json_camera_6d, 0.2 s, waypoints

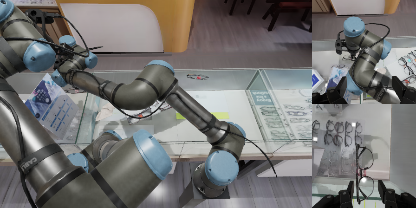R -480 -119 1124, -20 57 79, -10 -82 57, 51. L -380 -186 732, 0 10 100, 100 1 0, 88. Camera 916, 0 -57 -82
{"right": {"position": [-0.480, -0.119, 1.124], "rotation": [-0.975, -0.031, -0.221, -0.102, -0.818, 0.567], "gripper": 0.051}, "left": {"position": [-0.380, -0.186, 0.732], "rotation": [0.006, -0.995, 0.099, 1.000, 0.006, 0.000], "gripper": 0.088}}

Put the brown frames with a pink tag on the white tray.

{"right": {"position": [-0.479, -0.114, 1.132], "rotation": [-0.973, -0.024, -0.227, -0.112, -0.817, 0.565], "gripper": 0.063}, "left": {"position": [-0.380, -0.186, 0.732], "rotation": [0.006, -0.995, 0.099, 1.000, 0.006, 0.001], "gripper": 0.088}}
